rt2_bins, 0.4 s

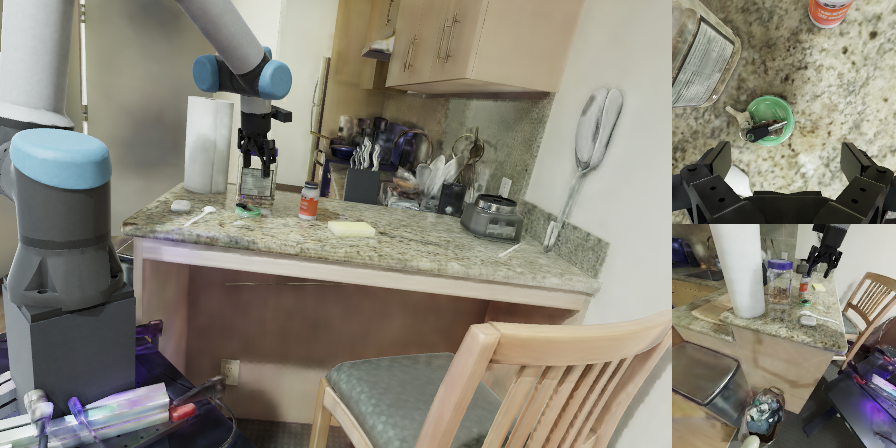R 497 183 133, 17 7 -98, -10 -99 -9, 85. Camera -202 -661 346, 75 59 -29, 65 -75 15

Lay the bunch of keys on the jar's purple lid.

0 127 156 105 129 124 145 0
